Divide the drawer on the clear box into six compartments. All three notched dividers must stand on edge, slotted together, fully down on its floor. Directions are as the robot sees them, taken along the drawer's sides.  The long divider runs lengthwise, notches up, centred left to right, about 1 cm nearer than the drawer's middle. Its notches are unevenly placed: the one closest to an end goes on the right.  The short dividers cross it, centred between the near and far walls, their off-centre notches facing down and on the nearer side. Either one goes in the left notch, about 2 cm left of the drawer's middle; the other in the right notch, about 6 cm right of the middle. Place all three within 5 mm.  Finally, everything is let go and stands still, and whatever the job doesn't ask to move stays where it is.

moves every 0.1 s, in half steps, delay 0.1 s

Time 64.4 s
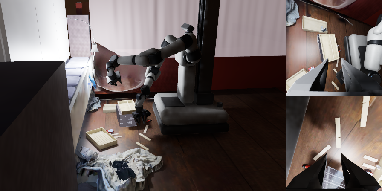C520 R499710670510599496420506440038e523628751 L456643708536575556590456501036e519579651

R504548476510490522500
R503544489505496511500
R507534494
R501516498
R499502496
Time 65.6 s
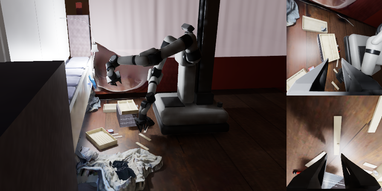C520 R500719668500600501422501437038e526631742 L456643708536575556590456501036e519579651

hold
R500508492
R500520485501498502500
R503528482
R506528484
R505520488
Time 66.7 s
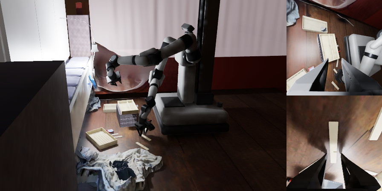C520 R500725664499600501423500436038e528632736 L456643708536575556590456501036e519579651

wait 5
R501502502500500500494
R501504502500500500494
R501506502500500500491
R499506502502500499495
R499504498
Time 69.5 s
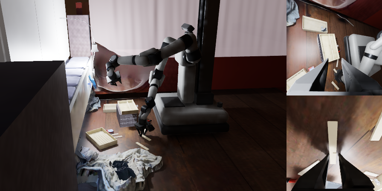C520 R499726664499600502423501436024e528632734 L456643708536575556590456501036e519579651

R505506503500500500488
R505504503500500500488
R505504503500500500490
R505502503500500500490
R504502501500500500494
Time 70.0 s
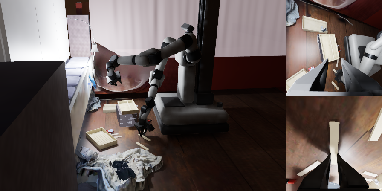C520 R499726663499600501423500436017e528632734 L456643708536575556590456501036e519579651

R502502499499500498494
R502500499499500498494
R506502500500498500504
R504502501
hold
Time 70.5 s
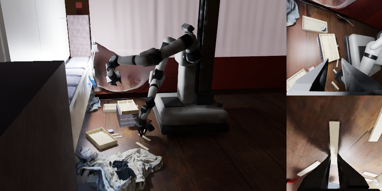C520 R499726663499600501423500436017e528632735 L456643708536575556590456501036e519579651

R502492499
R502486499
R502482501
R500480506
R498488509
R500498508
R502502508
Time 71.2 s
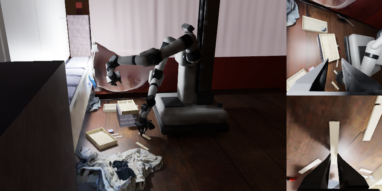C520 R499723662498600499424498435017e528632736 L456643708536575556590456501036e519579651

R502500508
R502500508
R502502508
R502500506
R502500506
R504500505
R502500506
R502500506
R502500506
R502500506
R502500506
R501500504
hold
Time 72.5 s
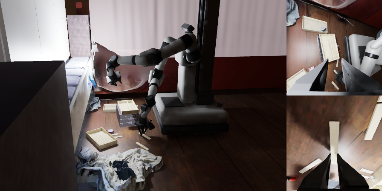C520 R499723663499600500424499436017e527631737 L456643708536575556590456501036e519579651

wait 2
R501486502
R499474502
R495452504496504495500
R493438510495510489500
R487432527488520478500
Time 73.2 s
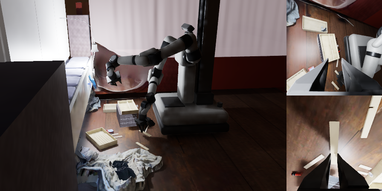C520 R500715663504600498422502437017e525630742 L456643708536575556590456501036e519579651

R482430540481532468500
R478436554482536464500
R484444554483534461500
R488444547481534462500 Le500488506
R489444543479534462500 Le500488508
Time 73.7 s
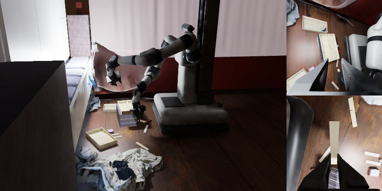C520 R495694674533590472410522463017e524629760 L456644709537574556590455500036e519579651

R495452543479534462500 L496498499
R496456545480534460500 L496496499
R497460542481532462500e517506547
R496466537482530466500e516504543
R491470536483530469500
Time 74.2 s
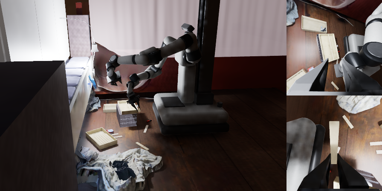C520 R493682683549568445414548482017e528632772 L456644709536574556590456500036e519577651

R489472534483530469500
R493474535483528467500 L507502496494508510494
R497476534482528466500 L516506491490516517494
R495478533483528467500e526512526 L530508488485528529488
R497480532483528467500e526510526 L531510477479532537490
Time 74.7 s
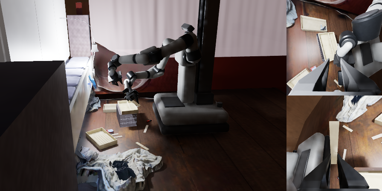C520 R490673691549542423428569492017e534635778 L460645709532583545595470490024e521574648

R489482536485530469500 L534512472478534539494e530454465
R492494525493520481500 L517504481486520523500
R502504506498506494500 L504498484493504506500
R498504501 L498502484
R496502501 L501504487
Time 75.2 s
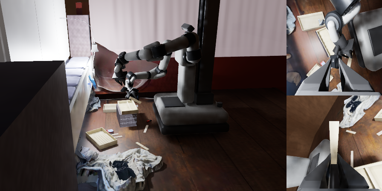C520 R490672695545532416437577495017e537637781 L464645708524590535596483479021e524569644

R496502501 L502504493
R496502499 L502504493
L502504493
R496502501 L502504493
R496502501 L502504493
R496502501 L500504494
R496502501 L501504496
L501502498
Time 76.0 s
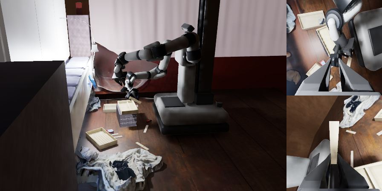C520 R490672695545532416437577496017e537637781 L463645707524591535596483480021e525568643

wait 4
L508496483496508507500
L512490470490518517500
L521484457483528530500
L521478455480534539500
L528488459480536541500
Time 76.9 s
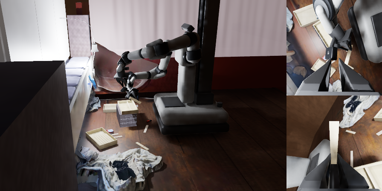C520 R490672695544532416437577496017e537637781 L468645698512597521593496465021e530563639

L529492469481536543500
R499498502499504496500e496492509 L535498484480538541500
R497494505496506493500e499494511 L534500495480538541500
R494492514493508490500 L536508502480538541500
R495492518492512486500 L540512508480536541500
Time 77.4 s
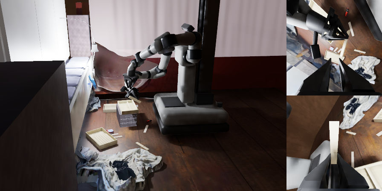C520 R488670696542529414438579496017e538637782 L477647693481598502574516435021e539553636

R499496517494510487500 L541514512482536540500
R507502509494506487500 L540516516482538540500
R503498503496504493500 L530528517482538538500
L525538524481538534500
R506500498 L506538521491524519500e466530520
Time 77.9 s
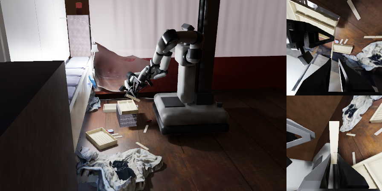C520 R487669699538523410444583497017e540638783 L486656693447585495542521412021e539550640

R506500498 L493532521499510504500e473538501
Re495494505 L489518513
Re495494505 L494506502
L498496509
L498496509
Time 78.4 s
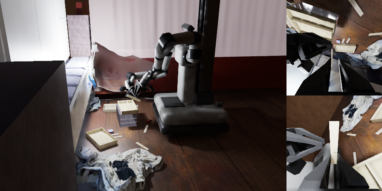C520 R488669699538522410445583497017e540637783 L485659694447584496540521411021e536554641

L498496509
L498496509
L498496509
L498498507
L499498504
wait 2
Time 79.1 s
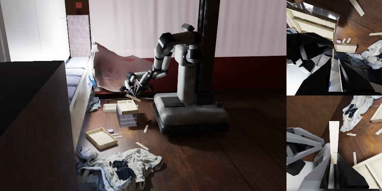C520 R488669699538522410445583497017e540637783 L485659694446584497540522411021e535554642

hold
L490506503498504501500
L480512503498508501500
L478514504498508501500
L484516502
L487514506
L491514505
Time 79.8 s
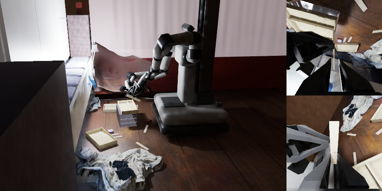C520 R488669699538522410445583497017e540637783 L481662694446584496537520409021e533556642

L491514507e493522491
L491514507e493524490
L498512499
L500508492
L500504494
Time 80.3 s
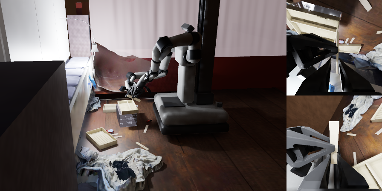C520 R488669699538522410445583497017e540637783 L479664696446584499535521409021e532560642

L500504494
L500502494
L500502494
L499502496
L499502496
L499502496
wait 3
L503502495500500500494
L504502493500500500494
L503502495500500500490
L501500498500500500491
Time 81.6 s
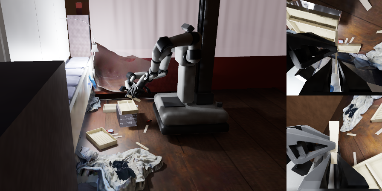C520 R488669699538522410445583497017e540637783 L479664695445584498536521409010e532560642

L502498499500502500494
L501498502
hold
L503500503
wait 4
L503500503
R500500500500500500521
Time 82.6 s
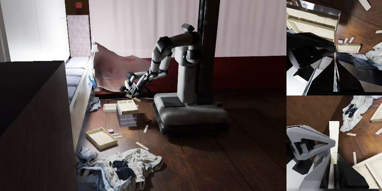C520 R488669699538522410445583497017e540637784 L479664695446584498536521409002e532560641

R498500501500500500521
R498500501500500500514
hold
hold
hold
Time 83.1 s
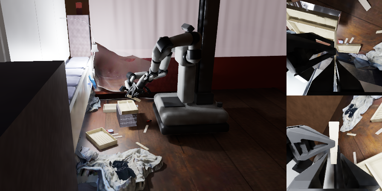C520 R488669699538522410445583497036e539636785 L479664695446584498535521409002e532560641

hold
R491496519
R484492538
R479486574
R474482601
R479486624 L506488513500502494500
R489488632e503426572 L513476525500504485500
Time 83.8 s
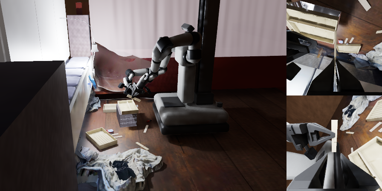C520 R483666720538522410444583496036e539628794 L480664696448586499534519408002e531560643

R494492635e503418570 L499492550500508469500e491502507
R491492640 L482510576498512457500e467528522
R495490607 L471528575497510453500
R498492575 L487538580498514449500
R500496535e491460513 L490538590500516448500
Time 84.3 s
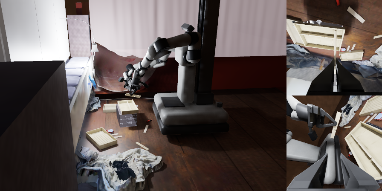C520 R482664746539522410445583497036e540615805 L475667713484599501529506404003e525567650

R501500510e488462508 L486534591501516450500
R499496502 L494550566500510465500
R493496506 L502564543500506479500
R497500503 L505562519499504488500
Re492482500 L496550507
